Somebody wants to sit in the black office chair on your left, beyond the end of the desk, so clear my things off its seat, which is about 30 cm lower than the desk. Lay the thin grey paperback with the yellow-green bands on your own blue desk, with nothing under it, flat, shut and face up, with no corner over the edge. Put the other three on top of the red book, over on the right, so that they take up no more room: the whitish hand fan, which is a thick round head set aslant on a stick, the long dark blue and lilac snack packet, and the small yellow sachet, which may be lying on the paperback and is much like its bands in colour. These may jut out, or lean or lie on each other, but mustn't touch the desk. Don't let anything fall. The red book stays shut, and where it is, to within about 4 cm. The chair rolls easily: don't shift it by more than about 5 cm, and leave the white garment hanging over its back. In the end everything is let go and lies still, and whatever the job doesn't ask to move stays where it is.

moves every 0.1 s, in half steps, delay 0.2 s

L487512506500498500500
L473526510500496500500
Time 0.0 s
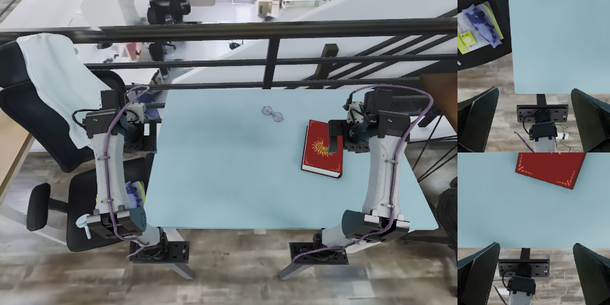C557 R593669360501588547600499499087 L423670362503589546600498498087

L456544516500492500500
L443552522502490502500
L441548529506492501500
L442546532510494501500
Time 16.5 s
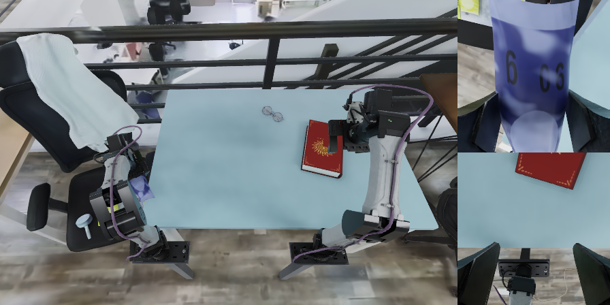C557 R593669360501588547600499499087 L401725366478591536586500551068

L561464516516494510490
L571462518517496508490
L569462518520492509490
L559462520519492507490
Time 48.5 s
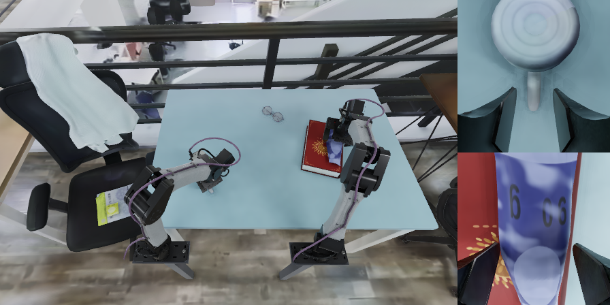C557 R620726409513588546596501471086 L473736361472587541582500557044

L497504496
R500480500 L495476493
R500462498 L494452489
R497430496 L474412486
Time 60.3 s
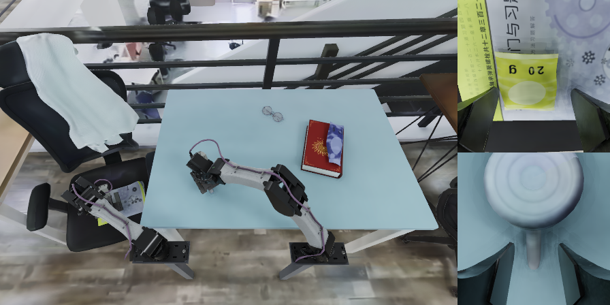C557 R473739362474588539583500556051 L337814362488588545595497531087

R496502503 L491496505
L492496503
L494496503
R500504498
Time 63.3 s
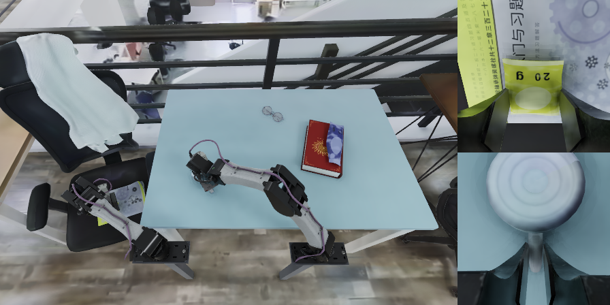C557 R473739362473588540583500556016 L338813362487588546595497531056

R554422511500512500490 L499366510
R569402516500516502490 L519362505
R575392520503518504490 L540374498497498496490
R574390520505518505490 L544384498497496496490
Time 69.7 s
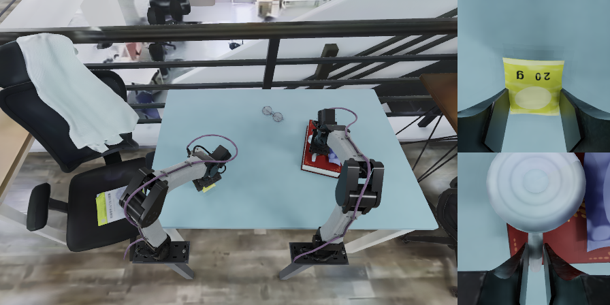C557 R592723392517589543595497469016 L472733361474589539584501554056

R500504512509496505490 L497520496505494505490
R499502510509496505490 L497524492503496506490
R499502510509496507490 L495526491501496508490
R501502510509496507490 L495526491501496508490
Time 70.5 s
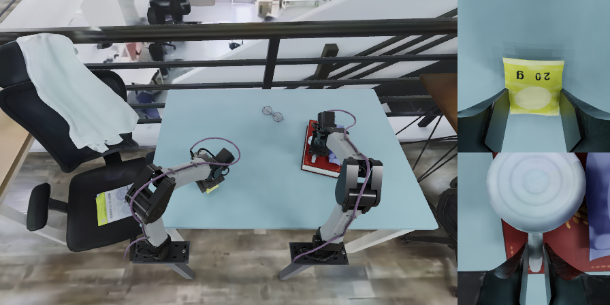C557 R593726393517588543595497469016 L474738362475588539583499555056

R497494507507496505490 L486506490501496508490
R497494507507496505490 L486504490501496508490
R497494507507496505490 L489502492501496506490
R497492505505496503490 L491502493
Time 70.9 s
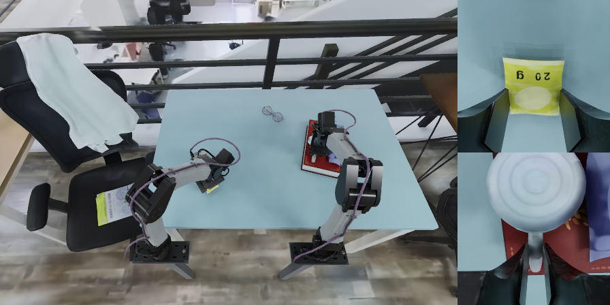C557 R593726393516588544595498470016 L474738362474588540583499556056

R498492502 L491502495
R498492500 L495500495
R500492500 L495500495
R500492500 L497500494
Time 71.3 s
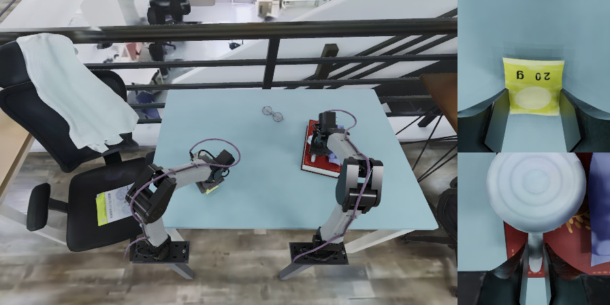C557 R593726394514588545596499471016 L473739362473587541582499557056

R500492498 L495500495
R500492498 L497500494
R500492500
R500492500
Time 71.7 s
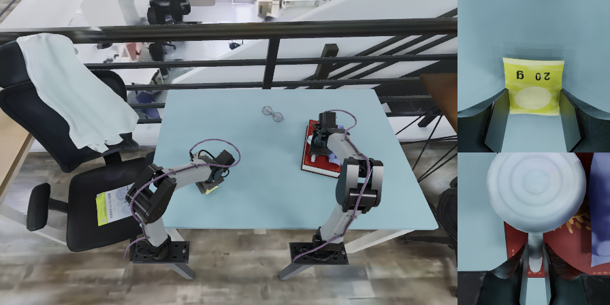C557 R593726394514588546596500471016 L473739362472587540582500557056

R500492500
R500492500
R500494500
R500496500
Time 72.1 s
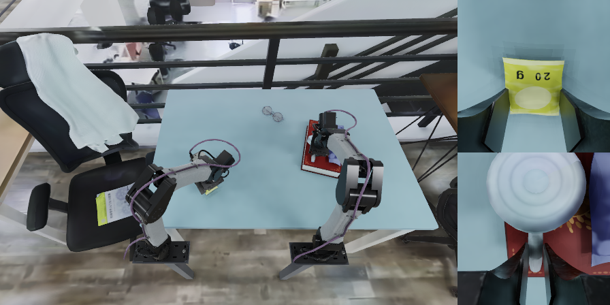C557 R593726394514588546596500471016 L473739361472587540582501557056

hold
hold
hold
R500500500500502500527 L500500502500500500528
R500500500500502500528 L500500502500500500528
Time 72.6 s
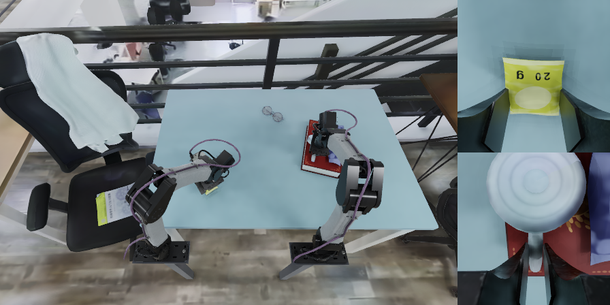C557 R593725394514587547596500471016 L473739361472587540582501557056

R500500500500500500524 L500500502500500500524
hold
hold
hold
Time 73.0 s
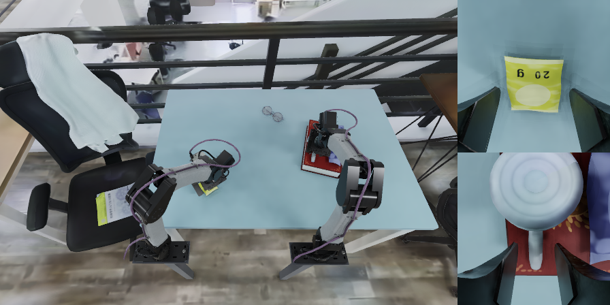C557 R593725394514587547596500471043 L473739361472587540582501557083

hold
R499488496 L496476501
R497474494 L490450501
R494446489 L470412504
R494420485 L457376510505502495500
R483412480 L433384514505504495500
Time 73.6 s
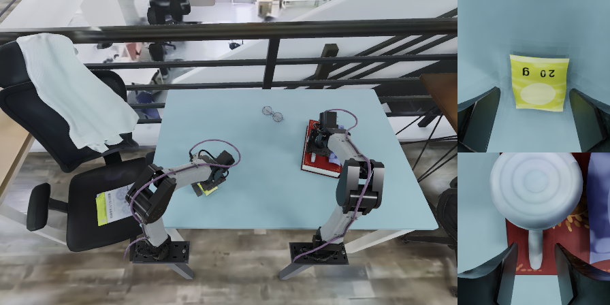C557 R593723393514587547596500471043 L471736360470588538582504557083

R474422471496498501500 L419416510502506498500
R465440465492496501500 L414450504498510500500
R448464461488490502540 L415476500496514501483
R436476461490488499540 L415488498496516499483
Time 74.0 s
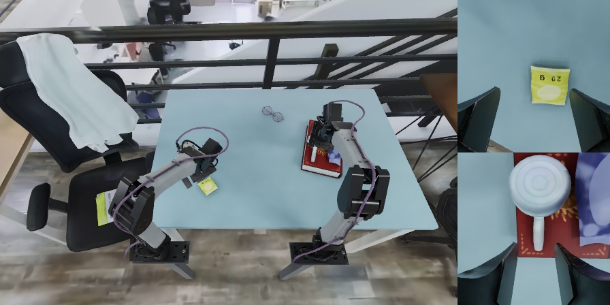C557 R591711393513585551596501472043 L461722363470586541581499559083

R436484465490490499527 L432492502497516496489
R433490467492488499500 L437490513501516494500
R433498469494490499500 L438490521505518493500
R444502474493492497500 L449490521509516493500
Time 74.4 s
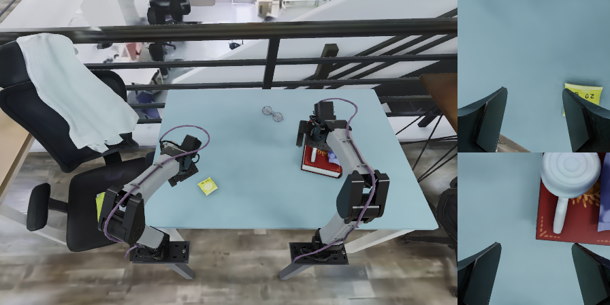C557 R579707389507586550598502482085 L444721362468587536581505558066

R439506470493490497500 L447488524511518492500
R439514466493490495500 L443486528511518492500
R451516467491494493500 L454486529511516492500
R447516465493492493500 L450486529513518492500
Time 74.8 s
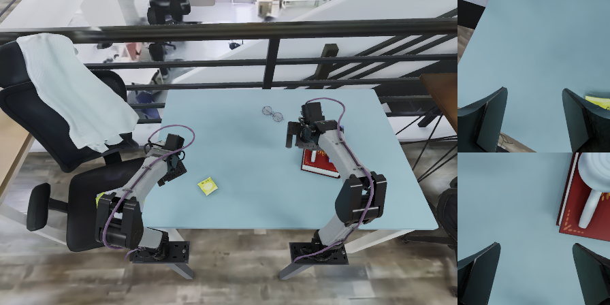C557 R567705388502586551599504491085 L432721362469588535582506557066

R443516468493492493500 L446486530513520492500
R453516470493494493500 L450486529513516494500
R449516471495492493500 L446484532515516494500
R448518473495492491500 L442484534516518496500
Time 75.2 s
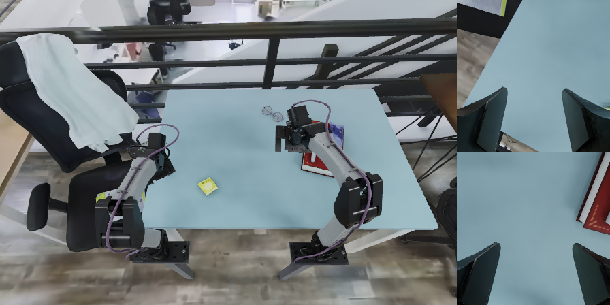C557 R556706385498586551600504498085 L422721363471589535583506556066

R456520474495494491500 L446484534516516496500
R448520475495492491500 L439484537516518498500
R449522479495494491500 L435486542516520496500
R453524482495494491500 L435486543516518498500
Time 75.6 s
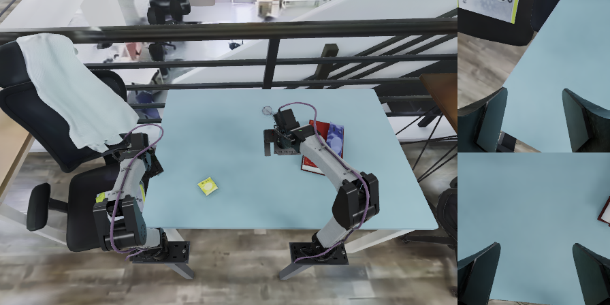C557 R546706382493586551600504506085 L412721363472589535583505555066

R449526485493494491500 L430486550518518497500
R450526491493494491500 L426484559520520499500
R447526493495492491500 L416484560522520501500
R444522490497492490500 L412492561522520501500
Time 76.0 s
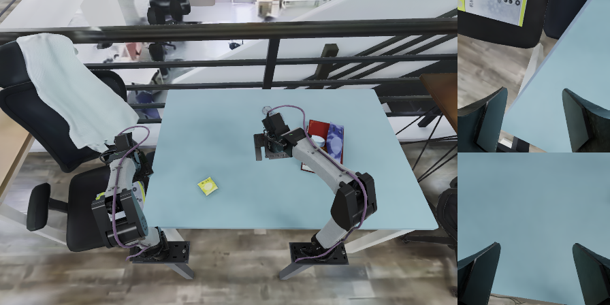C557 R535707378489586550599504514085 L400723362475591534585504553066

R444520490497492490500 L414498561523520503500
R443520494497492490500 L410502563521520503500
R462520499497496490500 L432494560521518505500
R465524497497496490500 L432500560523518505500
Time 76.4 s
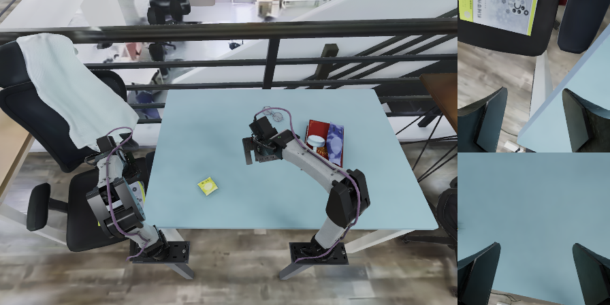C557 R524707375485586549597504522085 L387727364477591534586502551066

R461524493497496490500 L430508558523518507500
R449522493497494490500 L416522560523516505500
R459522496497496490500 L429512556521514507500
R461524493496496488500 L431516558523514507500
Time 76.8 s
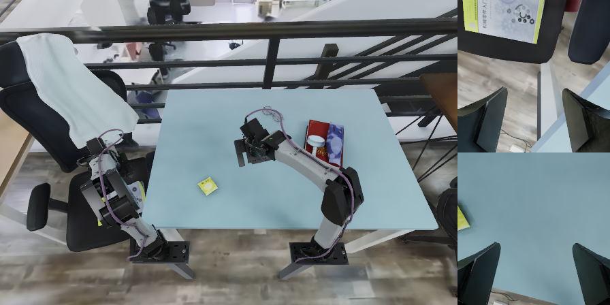C557 R516708374482586548596505528085 L378733366479591535588501548066

R458526492496494488500 L432520560523514509500
R448526489496492488500 L422534564523514507500
R462528491496494486500 L437524555521512507500
R464530491496496486500 L441526555521512509500
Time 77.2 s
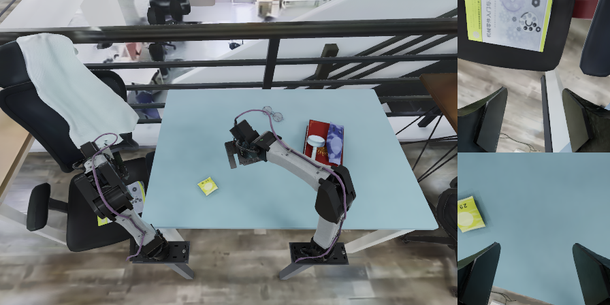C557 R509708373479586547594505532085 L371739368480591536588501547066

R462530491496494486500 L440530559523512509500
R450530489496492486500 L432546560523512509500
R466530491496494486500 L443532553521510507500
R468532488496494486500 L447532552521510509500
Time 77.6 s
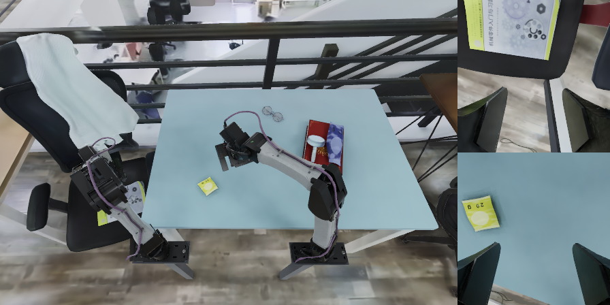C557 R499708371476585546592505539085 L364750371482591537589500545066

R466532489496494486500 L444532558521510509500
R452532489496492486500 L436546562523510509500
R447534485496490486500 L435560554521510507500
R453538484496490484500 L438564549519510507500
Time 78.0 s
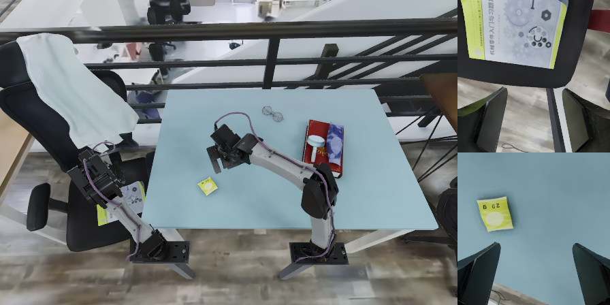C557 R492709370473585545590505543085 L361758373482591537590500544066

R462538487496492484500 L439556553521510509500
R464538487496492484500 L437554557521512509500
R464538487496492484500 L435556556521512509500
R468538486496492484500 L437552553521510509500
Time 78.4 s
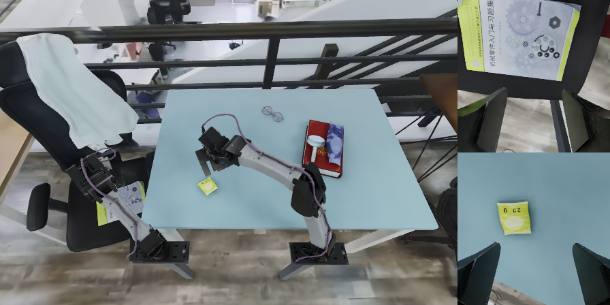C557 R483709368470585544587505549085 L355771375483591537590499543066

R474540488496492484500 L442552549520510509500
R482540488496494484500 L448548546519510507500
R486540490495494482500 L452540545519510507500
R489540492496494484500 L455532541519510507500
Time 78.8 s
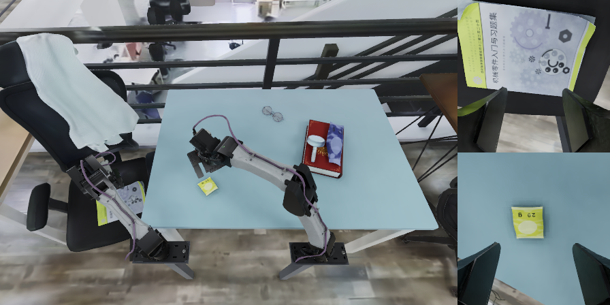C557 R475709366468585543585506552085 L349783378482591538591500542066

R495540491496494484500 L463518536517508506500
R499542492495496482500 L465514535517508506500
R499540492496496484500 L467512535517508506500
R497540492496496484500 L470514532517508506500
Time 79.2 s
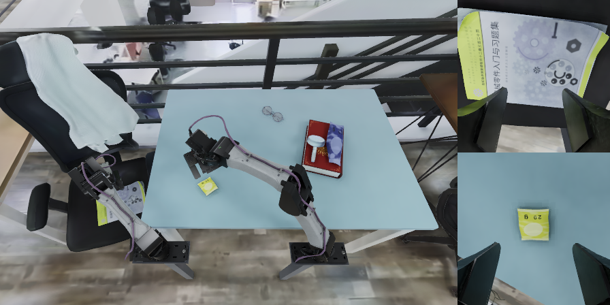C557 R473709366468585542584505553085 L346788379482590539591500541066

R501542492496496484500 L474516530517508504500
R499542492498496484500 L474514528517508504500
R501542494498496484500 L472512530517508506500
R499542494498496484500 L470510531517508506500
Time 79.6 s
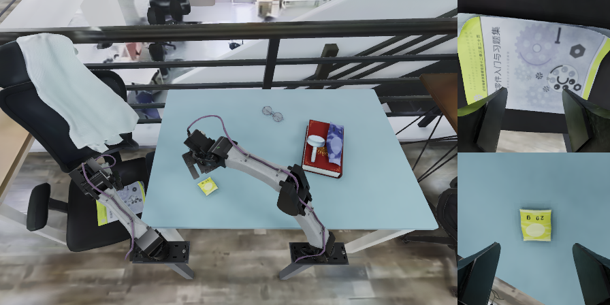C557 R472709365468585542584505554085 L344792380483590540591500541066

R501540496498496484500 L474506530517508506500
R504540497498496484500 L476502530517508506500
R506540497496498484500 L478498527517506504500
R506540497496498484500 L478496527517506504500
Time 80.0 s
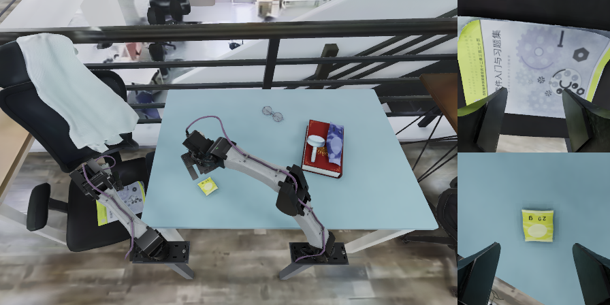C557 R471709365467585542583505555085 L343794381482590540591500540066

R507536495496498486500 L480498527515506504500
R509524495498498488500 L481498525515506504500
R508506499 L485498520513506504500
R505500503 L490496516510504503500
